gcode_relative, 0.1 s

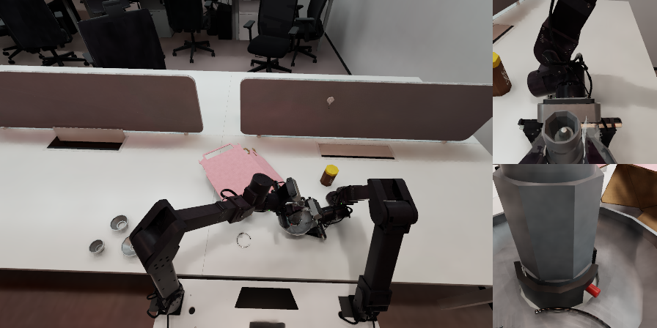R 271 -128 22, -18 94 -29, 98 18 -1, 73. L 270 -108 165, 15 -93 -34, -99 -15 -1, 26. Camera -100 75 817, 64 0 -77, 2 -100 2

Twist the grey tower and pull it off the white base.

T1 G91 G1 X0.7 Y-0.7 Z0.0 A0.0 B-0.3 C-0.1 S59.7
T2 G91 G1 X-0.6 Y-0.8 Z1.0 A0.0 B-0.1 C0.6 S15.1
